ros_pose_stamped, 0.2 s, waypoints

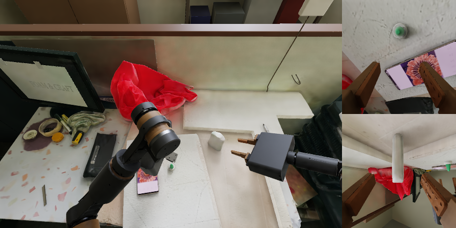R 534 -223 116, 50 69 -53, -81 59 1, 50. L 489 48 121, 9 -4 -100, -93 34 -10, 42. Base. Camera 271 -1 646, 61 3 -79, 1 -100 -3
right_pose: {position: {x: 0.5336, y: -0.2230, z: 0.1155}, orientation: {x: -0.393, y: 0.781, z: 0.223, w: 0.431}}
right_gripper: {position: 0.0496}
left_pose: {position: {x: 0.4887, y: 0.0479, z: 0.1213}, orientation: {x: -0.572, y: 0.819, z: -0.041, w: 0.027}}
left_gripper: {position: 0.0417}
base: {forward: 0.0000, left: 0.0000, turn_left: 0.000}

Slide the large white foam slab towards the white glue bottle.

right_pose: {position: {x: 0.5210, y: -0.2390, z: 0.1339}, orientation: {x: -0.393, y: 0.781, z: 0.223, w: 0.430}}
right_gripper: {position: 0.0495}
left_pose: {position: {x: 0.4923, y: 0.0701, z: 0.1343}, orientation: {x: -0.570, y: 0.817, z: -0.068, w: 0.046}}
left_gripper: {position: 0.0420}
base: {forward: 0.0000, left: 0.0000, turn_left: 0.001}
